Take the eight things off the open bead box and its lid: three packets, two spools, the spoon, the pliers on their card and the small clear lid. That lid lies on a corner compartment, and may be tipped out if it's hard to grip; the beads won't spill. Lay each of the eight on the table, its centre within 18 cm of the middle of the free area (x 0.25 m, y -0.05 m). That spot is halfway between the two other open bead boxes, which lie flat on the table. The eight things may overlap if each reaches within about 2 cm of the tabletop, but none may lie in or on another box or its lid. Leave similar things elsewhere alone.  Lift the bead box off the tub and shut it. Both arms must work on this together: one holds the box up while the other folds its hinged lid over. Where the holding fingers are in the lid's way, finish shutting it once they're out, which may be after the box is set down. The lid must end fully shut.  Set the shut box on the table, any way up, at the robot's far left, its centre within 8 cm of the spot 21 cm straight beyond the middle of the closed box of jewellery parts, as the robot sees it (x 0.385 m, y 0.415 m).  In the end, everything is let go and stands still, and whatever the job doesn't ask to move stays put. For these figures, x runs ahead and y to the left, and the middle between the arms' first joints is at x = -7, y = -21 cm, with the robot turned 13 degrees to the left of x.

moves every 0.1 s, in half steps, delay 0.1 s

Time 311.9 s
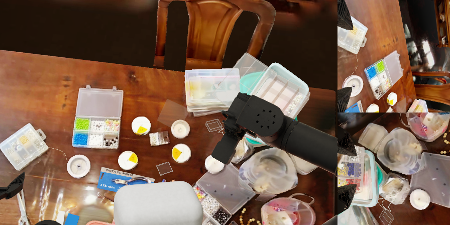C569 R564833360529595513419517555049e606744298 L389838339539559571588499453092e411817227

hold
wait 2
R491506508502496499500e494500507
R464528527504482500500e477506528
R426562541506464499500e455514552
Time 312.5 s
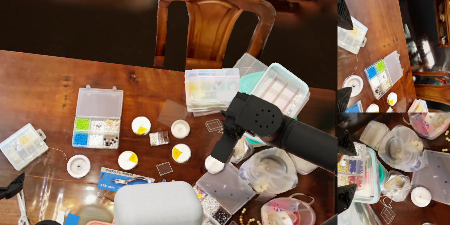C569 R561833363528595516417515553049e604745300 L389838339539559571588499453092e411817227

R391596541506450499500e431524572
R357622528503436501500e411536581
R332638506499426503500e395546579
R318644473496422506500e383554571
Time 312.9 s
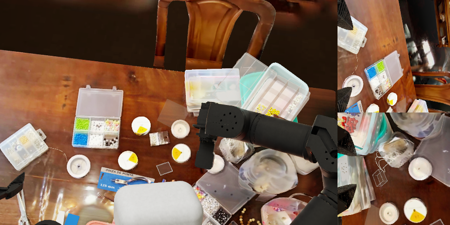C569 R534851372515594531402510516049e589749313 L389838339539559571588499453092e411817227

R318642438492424508500e381558557
R331630413490428507500e382558541
R359610402489436505500e396554526
R399582413488450503500e421542513
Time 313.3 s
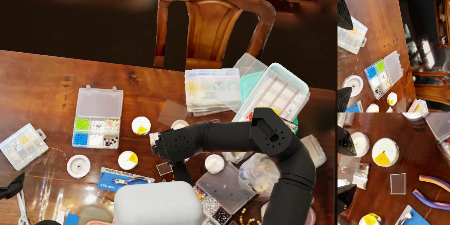C569 R496876361491595529407503462049e567759324 L389838339539559571588499453092e411817227

R446552443492470501500e452526506
R486526478497490499500e481512502
R506512493
R509508496
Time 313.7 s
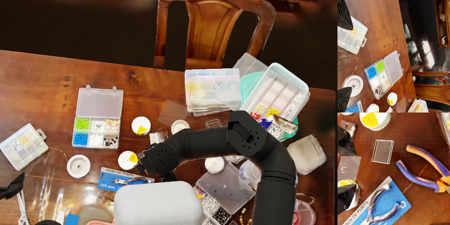C569 R485884351484596523416499446049e557764325 L389838339539559571588499453092e411817227

R508508494
R508508494
R507508495
R505506496
R504504498
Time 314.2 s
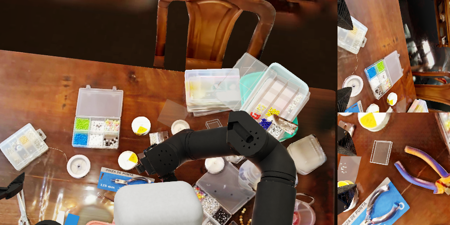C569 R485885351485596523416499446049e557764325 L389838339539559571588499453092e411817227

hold
hold
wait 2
R500508500500500500490
R500516500
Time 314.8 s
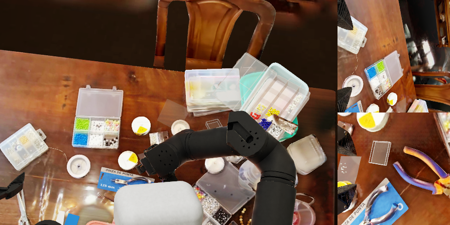C569 R486885351485596523416500446049e557765325 L389838339539559571588499453092e411817227

R499520498e512538493
R499520498e516544491
R491518500
R490516502
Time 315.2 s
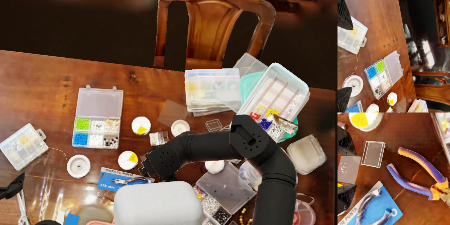C569 R487890351486596523416501446049e558771324 L389838339539559571588499453092e411817227

R494510501501500502514
R496502500501500502512e507516495
R497500499500500500510e507512497
R494496501
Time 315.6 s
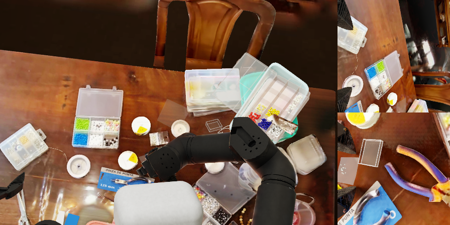C569 R487892351486596523416501446059e558773323 L389838339539559571588499453092e411817227

R491492504
R493494503
R493494503
R500466500501502502500
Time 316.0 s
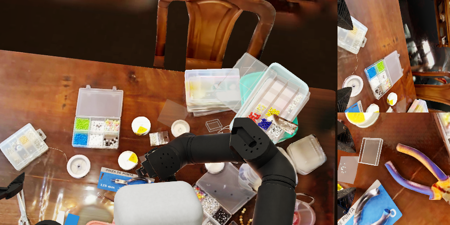C569 R486892351485596523416500446061e559773323 L389838339539559571588499453092e411817227

R504438498498504501500
R512418497497514503487
R519410494498522505487e567480488
R525410487496524506490e571486482
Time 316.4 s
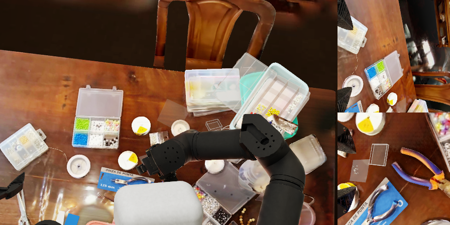C569 R488879350486596523412499452055e565768323 L389838339539559571588499453092e411817227

R519412483494526507500
R522410486496524506500
R523408488498524505500
R513446494500514504500
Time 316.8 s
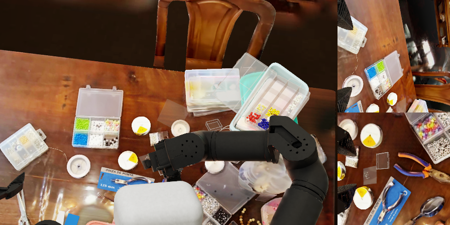C569 R494861346487597522405494470048e577764320 L389838339539559571588499453092e411817227

R499482498
hold
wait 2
R504498505498504501500e502498499
R509494516497514503500e507496497
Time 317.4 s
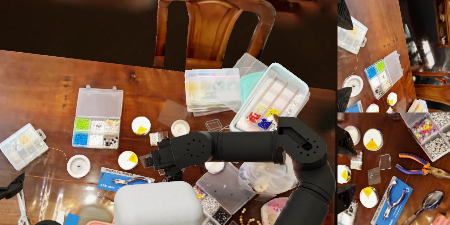C569 R494857346486597522404492474048e581762318 L389838339539559571588499453092e411817227

R517486534494530507500e516494493
R529480551492544512500e525490487
R545474568491556515500e534486483
R561468580491566515500e539484479
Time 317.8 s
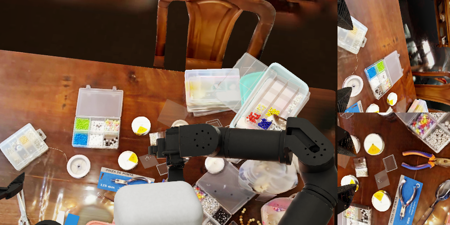C569 R499854353485597520401485499048e585761316 L389838339539559571588499453092e411817227

R577462591490574517500e543482473
R597460593489582520500e547482468
R620460594489590520500e549482463
R637462584488592518500e549482461
